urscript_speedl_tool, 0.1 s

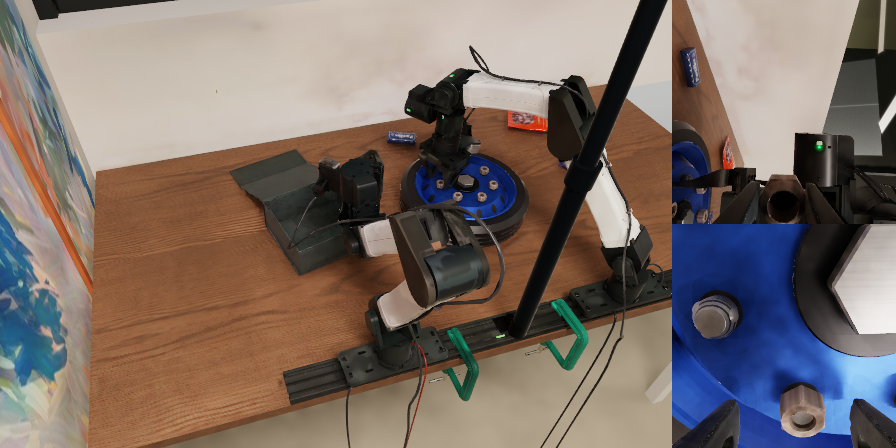R 247 813 974, 2 100 1, 62 0 -78, 51. L 72 682 879, 20 3 98, -1 -100 3, 20. Camera 912, 0 70 71, 100 0 0

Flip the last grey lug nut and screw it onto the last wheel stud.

speedl(in_tool([-0.016, 0.019, -0.112, 0.72, -0.55, -0.58]), a=5) # right
rq_move(117) # right
speedl(in_tool([0.000, 0.000, 0.000, 0.00, 0.00, 0.00]), a=5) # left
rq_move(231) # left
